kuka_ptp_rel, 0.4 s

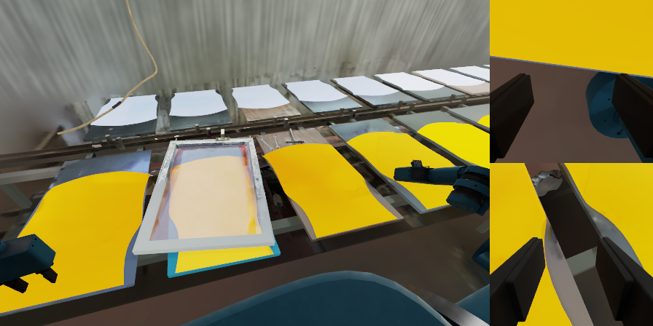R joints 83 -27 83 109 20 -59 -118, 401 -783 147, 63 -35 -69, -48 -88 0, 38. L joints -120 -86 108 -113 -19 140 -30, 452 414 106, 0 0 -100, 2 -100 0, 58. Torso joints 188. Base. Head -20 40. Camera 54 -18 698, 72 -26 -64, -34 -94 0

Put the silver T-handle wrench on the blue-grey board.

R: GRIP(36.2)
L: GRIP(58.2)
SET_base({forward 19.4, left 5.9, turn_left 0.55})
